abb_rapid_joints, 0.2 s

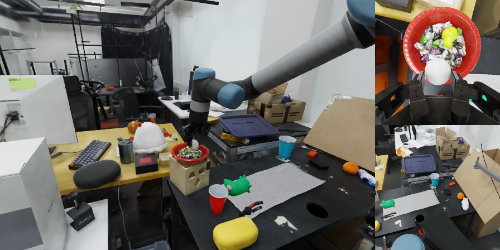R joints -181 -47 80 -133 -92 9, 761 114 248, 17 -3 -99, -18 -98 0, 41. Camera 253 596 579, 71 -61 -34, -65 -76 1
MoveAbsJ [-181.0,-47.2,80.0,-132.6,-91.7,9.3], vmax, fine, tool0;
g_MoveTo 41.2;

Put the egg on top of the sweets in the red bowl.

MoveAbsJ [-181.2,-43.2,74.7,-131.3,-91.6,9.1], vmax, fine, tool0;
g_MoveTo 1.2;
